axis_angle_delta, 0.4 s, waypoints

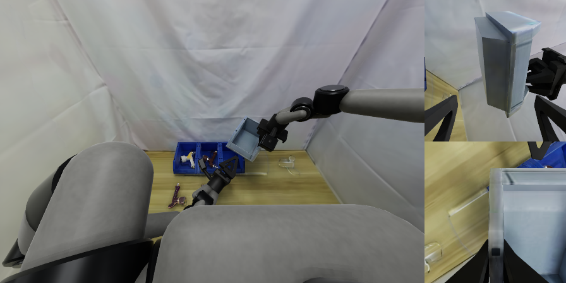R 410 -139 236, 3 22 -97, 51 83 21, 11. L 360 -25 190, 75 -63 19, -31 -8 95, 77. Base. Camera 66 58 617, 69 0 -72, -1 -100 -1

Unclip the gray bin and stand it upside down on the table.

right position: 0.0 0.0 0.0; rotation: -0.82 0.20 0.54 0.1; gripper: 0.0
left position: 3.9 -3.5 1.4; rotation: -0.82 0.42 0.40 2.4; gripper: 7.8
base: 0.0 0.0 0.0
